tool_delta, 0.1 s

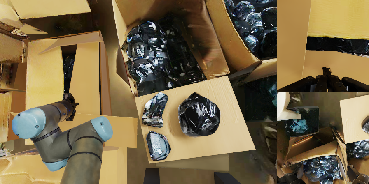R 480 238 -80, 0 88 48, -100 -2 3, 87. L -394 629 18, -18 96 21, -1 -22 98, 1. Camera 847, -12 99 12, 99 12 0

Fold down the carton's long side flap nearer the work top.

L499499503500500500499
